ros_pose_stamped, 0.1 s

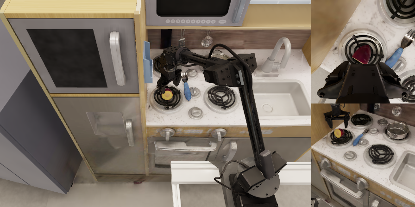R 357 191 79, 1 1 -100, 57 -82 0, 51. Camera -195 255 767, 57 -2 -82, -3 -100 0
pose: {position: {x: 0.3573, y: 0.1910, z: 0.0788}, orientation: {x: -0.955, y: -0.296, z: -0.004, w: 0.002}}
gripper: {position: 0.0510}

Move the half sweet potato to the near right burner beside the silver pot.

pose: {position: {x: 0.3567, y: 0.1933, z: 0.0727}, orientation: {x: -0.986, y: -0.169, z: -0.004, w: 0.002}}
